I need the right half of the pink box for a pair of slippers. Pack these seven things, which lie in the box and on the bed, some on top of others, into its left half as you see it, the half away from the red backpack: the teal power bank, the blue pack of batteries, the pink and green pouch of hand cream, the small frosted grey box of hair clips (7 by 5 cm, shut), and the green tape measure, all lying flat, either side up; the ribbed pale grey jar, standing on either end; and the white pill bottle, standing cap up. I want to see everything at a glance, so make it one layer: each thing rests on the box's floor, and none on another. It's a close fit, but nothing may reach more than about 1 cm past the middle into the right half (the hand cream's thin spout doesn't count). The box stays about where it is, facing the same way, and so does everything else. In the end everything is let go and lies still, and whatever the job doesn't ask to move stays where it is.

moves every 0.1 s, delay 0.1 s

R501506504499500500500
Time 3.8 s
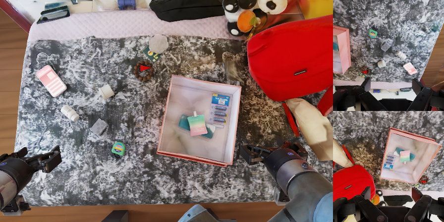C578 R565667266498587550400500496088 L412668261501588548400502498088

R501523513496499502500
R500548527491498503500
R494576539485497504500
R483599544482496503500
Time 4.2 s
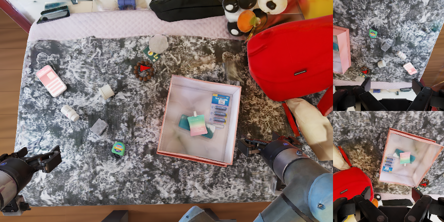C578 R566678271495590544400497495088 L412668261501588548400502498088

R470617541479495502500
R457627532479495499500
R447629519479495496500
R444622504482495494500
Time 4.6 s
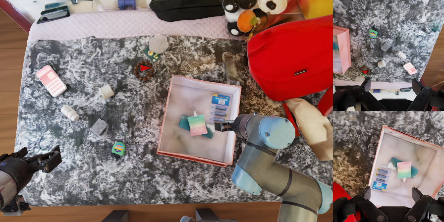C578 R555719285492598520401494490088 L412668261501588548400502498088

R448606492485495493500
R459583486488496494500
R473553488493497496500
R488524494497499498500
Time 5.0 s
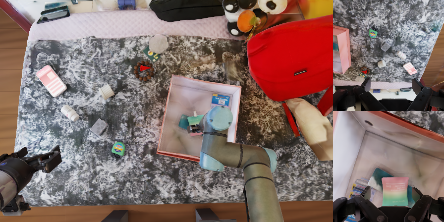C578 R538755284499600502401499485088 L412668261501588548400502498088

R497506498
hold
hold
hold
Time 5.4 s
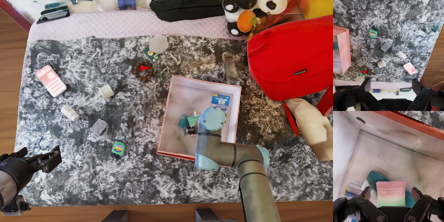C578 R536758283500600500401500485088 L412668261501588548400502498088

R500505500
R499510500
R499514500500499500500
R499513500
R500513500
R500513500
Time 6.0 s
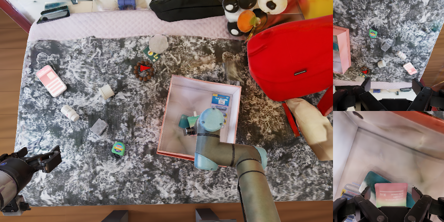C578 R535762283500600501401500484088 L412668261501588548400502498088

R500513500
R500512500
R500508500499500500460
R500504500499500500460
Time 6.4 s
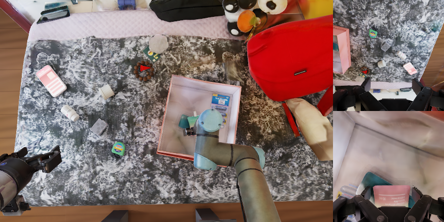C578 R535767283500600500401500484087 L412668261501588548400502498088

R500501500500500500460
R500501500500500500460
R500500500500500500460
R500500500500500500460
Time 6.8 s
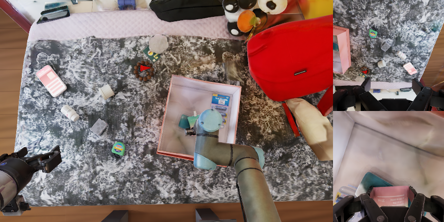C578 R536767283500600500401500484073 L412668261501588548400502498088

hold
hold
hold
hold
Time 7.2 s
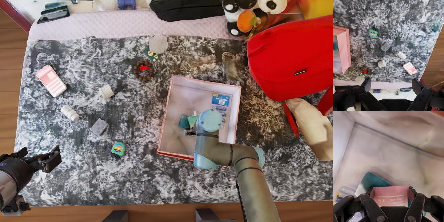C578 R536767283500600500401500484073 L412668261501588548400502498088

R502484499
R504468499500501500490
R518453498500509500490
R530451496500517500490
R540449494500522500490
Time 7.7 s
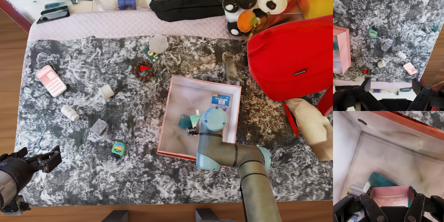C578 R539756282500600500401500490073 L412668261501588548400502498088

R541449494500521500490
R541449494500521500490
R541449494501521500490
R541449493501521500490
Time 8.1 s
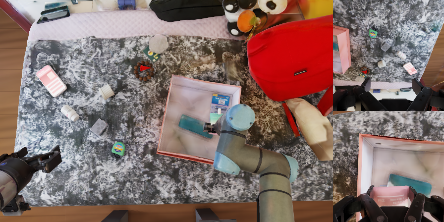C578 R553738279500600499401500516073 L412668261501588548400502498088

R541449493501521500490
R541449493500521500490
R541449494500521500490
R541450494500521500490
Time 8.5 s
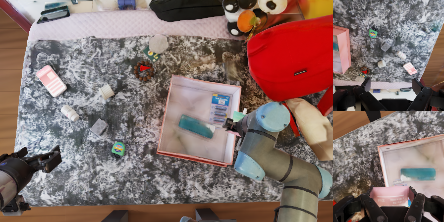C578 R568720276500600500409500541073 L412668261501588548400502498088

R541450494500522500490
R537454494500520500490
R534458494500517500490
R520476496500510499490
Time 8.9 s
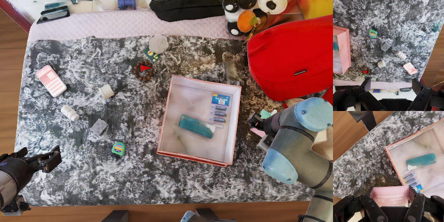C578 R582703274499600500422500563073 L412668261501588548400502498088

R509489499501504499490
hold
hold
hold
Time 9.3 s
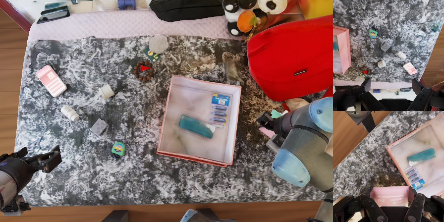C578 R585699273500600500426500568073 L412668261501588548400502498088

hold
L501501502
L505502506499498499500
L512505513498497497500
L520507520497495495500
L527511527496493494500
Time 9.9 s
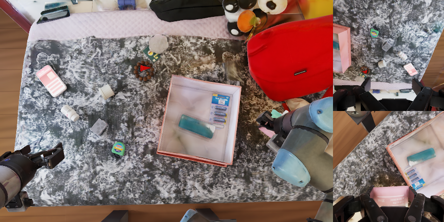C578 R585699273500600500426500568073 L415669263502588547400504495088

L534514532495491493500
L541518536494489492500
L548522538493488491500
L554526540492487491500
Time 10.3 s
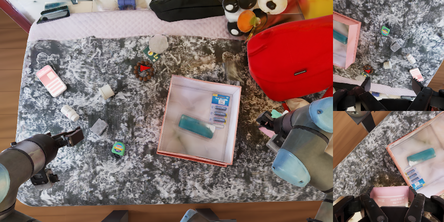C578 R585699273500600500426500568073 L427675275505591541402513483088

L560532540491486491500
L566537540491485492500
L571542537490483492500
L575547534490482493500
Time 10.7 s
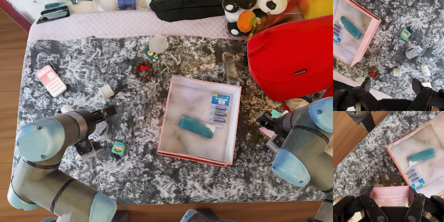C578 R585699273500600500426500568073 L449687288508594532409520464088

L577552529489482494500
L580556523490482496500
L580559518490481496500
L580563512490481497500
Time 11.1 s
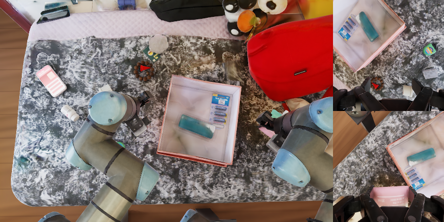C578 R585699273500600500426500568073 L477705298508597521421519442088

L577565507490481498500
L574566500491482500500
L569565495492482500500
L564565491492484501500
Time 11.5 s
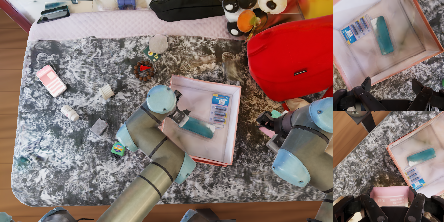C578 R585699273500600500426500568073 L504729299506599511437512423088

L558562489493485501500
L551557487494486502500
L544551486495487502500
L537545486496489502500
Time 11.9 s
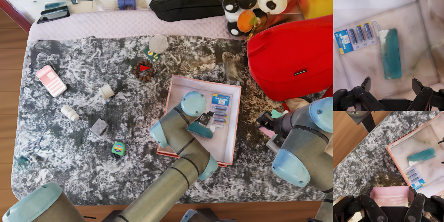C578 R585699273500600500426500568073 L524750295503600504453504412088

L529537487497492502500
L521527490498494501500
L513516494499496501500
L506508497
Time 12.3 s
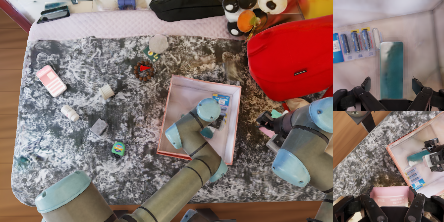C578 R585699273500600500426500568073 L533762291500600500462500407088

L502503499
hold
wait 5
L500505499500500500490
L499510499500500500490
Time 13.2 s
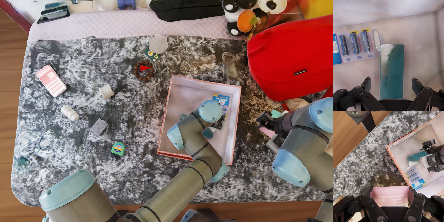C578 R585699273500600500426500568073 L535764290500600500463500407088

L499514499500500500491
L499514499
L499514500
L499514500
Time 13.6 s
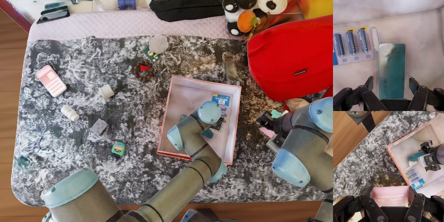C578 R585699273500600500426500568073 L534768290500600500463500407078

L500509500500500500460
L499504500500500500460
L499500500500500500460
L499500500500500500460
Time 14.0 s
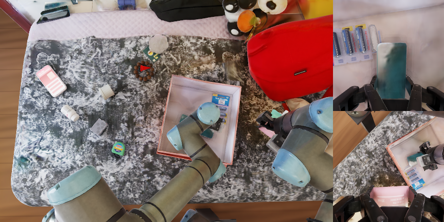C578 R585699273500600500426500568073 L534771290500600500463500407063

L499500500500500500460
L499500500500500500460
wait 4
L499489501
L499477502499501500490
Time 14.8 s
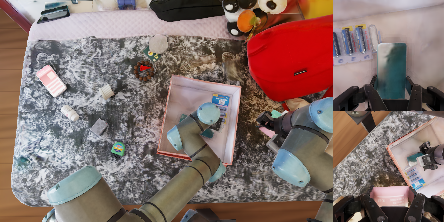C578 R585699273500600500426500568073 L534771290500600500463500407063

L499470508500509500490
L500472513500517500490
L499477516500522500490
L499478516500521500490
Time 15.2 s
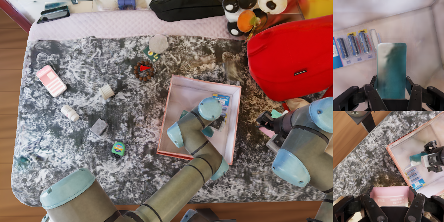C578 R585699273500600500426500568073 L534763292499600500451500413063

L499485511500513499490
L499492505500505499490
L499497501
L500497501
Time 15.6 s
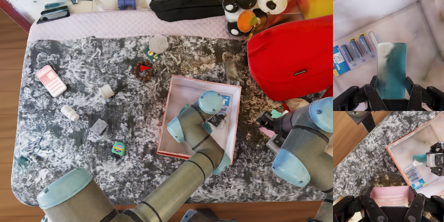C578 R585699273500600500426500568073 L534759296500600500439499421063

L500497501
L500497501
L500498501
hold
hold
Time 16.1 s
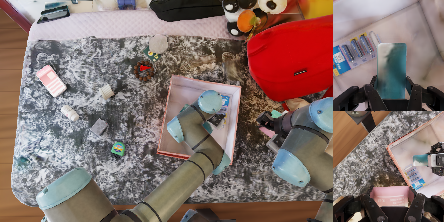C578 R585699273500600500426500568073 L534758296500600500439500420063

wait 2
L500500500500501500490
L500501502500504500490
L500501505500509500490
L499503508500513500490
L499505509500517501490
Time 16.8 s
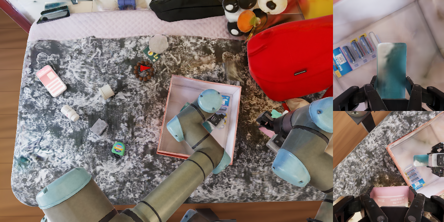C578 R585699273500600500426500568073 L534758297500600500434500425063

L499506511500520501490
L499506513500523500490
L498507515500525500490
L498507515500527500490
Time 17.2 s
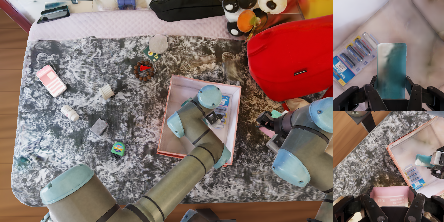C578 R585699273500600500426500568073 L534759301500600500417500444063

L499507516500528500490
L498508515500528500490
L498508515500527500490
L498508514500526501490
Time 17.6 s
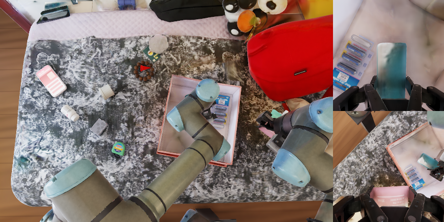C578 R585699273500600500426500568073 L533761307500600500403500475063

L498508515500525501490
L497508513500523501490
L497507511500520500490
L497506509500516500490
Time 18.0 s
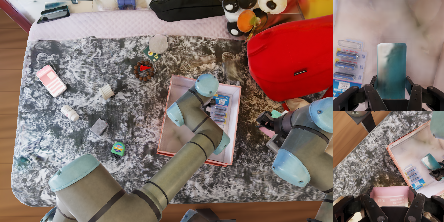C578 R585699273500600500426500568073 L533763312500600500400500506063

L499505507500512500490
L499504505500507500490
L500503502500503500490
L499502500
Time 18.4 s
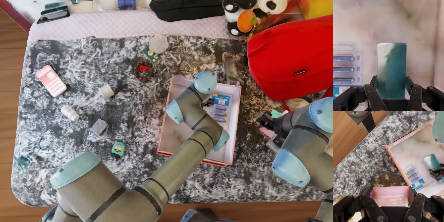C578 R585699273500600500426500568073 L532764314500600501402500519063

hold
L500502500
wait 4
L501505502
L502508504
L502510505
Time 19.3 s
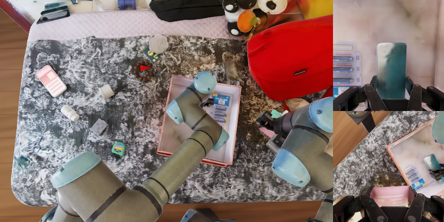C578 R585699273500600500426500568073 L532765314500600500402500520063

L501509504
L500509502
L500509501
L499508501
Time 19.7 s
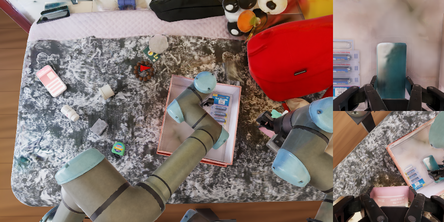C578 R585699273500600500426500568073 L533768316500600501402500520063

L499509500
L499506500499500500514
L499503500499500500509
L499500500500500500510
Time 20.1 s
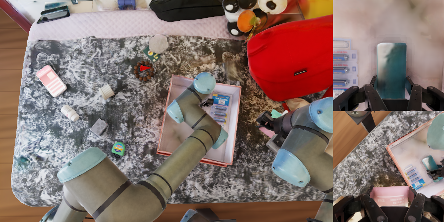C578 R585699273500600500426500568073 L533771316500600500402500520065

L499500500500500500506
hold
hold
hold
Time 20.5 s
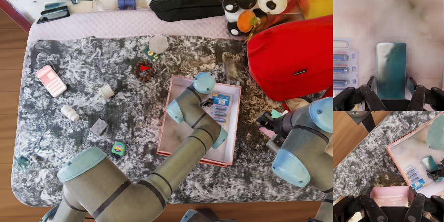C578 R585699273500600500426500568073 L533771316500600500402500520072

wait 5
L500486500
L500471500
L492457495
L484454490499500500500
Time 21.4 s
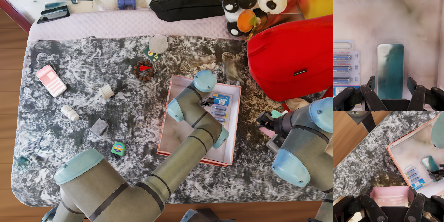C578 R585699273500600500426500568073 L532765315500600500402500520072

L474453484498500501500
L470454482497499501500
L467455480497499501500
L467455480497499500500
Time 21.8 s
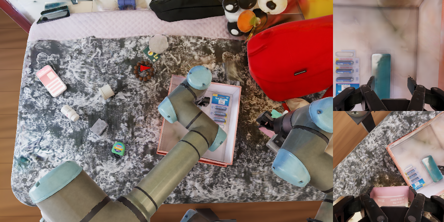C578 R585699273500600500426500568073 L523748310499600497402499519072

L467455480497499500500
L467455480497499500500
L467455480497499500500
L467455480497500500500
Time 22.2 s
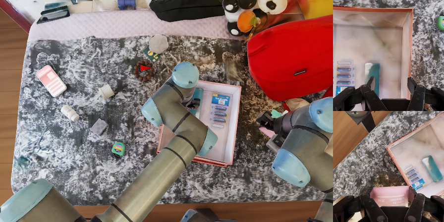C578 R585699273500600500426500568073 L511732303499600494402500518072

L471461482497499500500
L475466485497499501500
L486481491
L495491497
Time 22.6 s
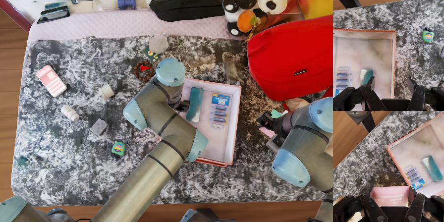C578 R585699273500600500426500568073 L501719297498599490401500517072

hold
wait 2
L498504500
L487514498
L472529493
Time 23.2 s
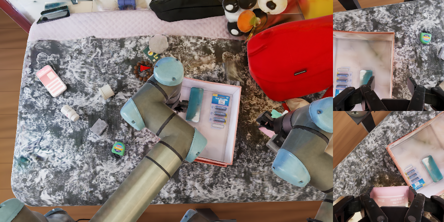C578 R585699273500600500426500568073 L499718297498599490401500517072

L456542488
L445553481
L435559474
L430562465
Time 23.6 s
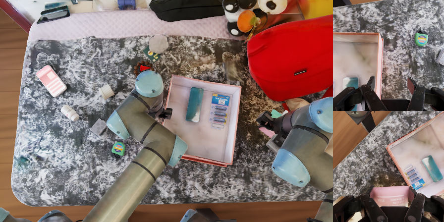C578 R585699273500600500426500568073 L484734292498599489401500517072

L428561458
L431558452
L437551451
L446542454
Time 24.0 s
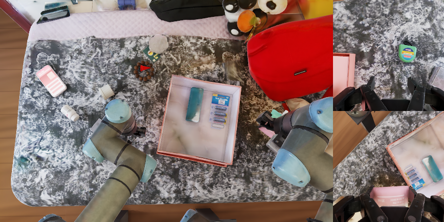C578 R585699273500600500426500568073 L458756277498599489401500517072

L458531462
L474519475
L489508488
L497502497
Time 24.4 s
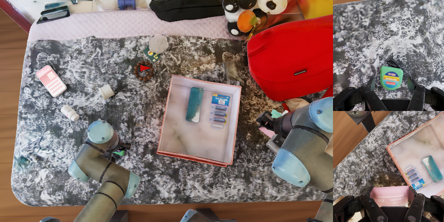C578 R585699273500600500426500568073 L444766265498599489401500517072

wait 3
R499501501
R497504503500502500490
R493509507500505500490
R489515511499507501490
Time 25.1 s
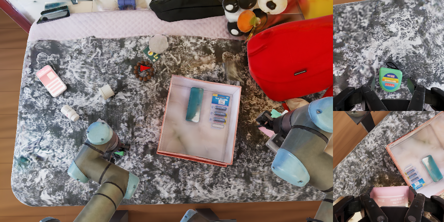C578 R585699274500600501427500569073 L444767265498599489401500517072

R485519514499509501490
R482524517500510500490
R477527519500512500490
R473531520500514500490
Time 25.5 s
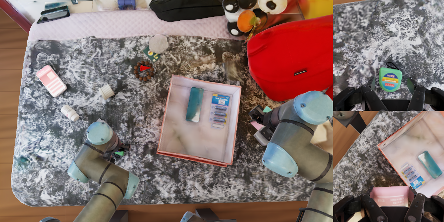C578 R580706279500600500436500577073 L444767265498599490401500517072

R469534520500515500490
R465537519500516500490
R462539518500517500490
R459540517500518500490
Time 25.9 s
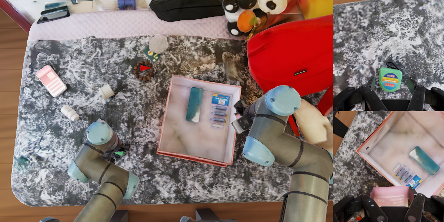C578 R569718286500600500451500587073 L444767265498599490401500517072

R456542514500519500490
R454542511500519500490
R453543508500519500490
R453542505500518500490
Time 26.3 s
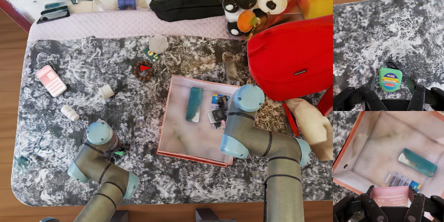C578 R553733291500600501473500596073 L444767265498599490401500517072

R453542502499518501490
R454540498499518501490
R454538496500517500490
R457535493500516500490
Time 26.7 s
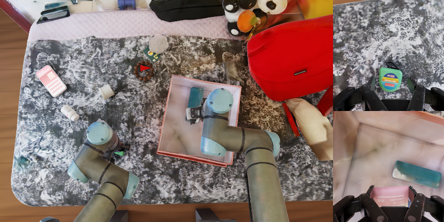C578 R537747292500600500496500600073 L444767265498599490401500517072

R460533492500515500490
R465530490500514500490
R468526490500512500490
R474522490500510500490
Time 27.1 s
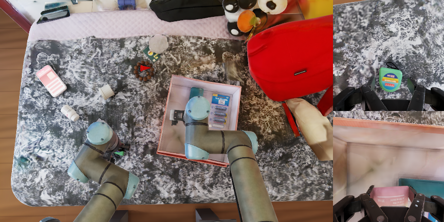C578 R523759290500600501514499599073 L444767265498599490401500517072

R479518492499508500490
R484514493499506500490
R490509496500504500490
R495504498
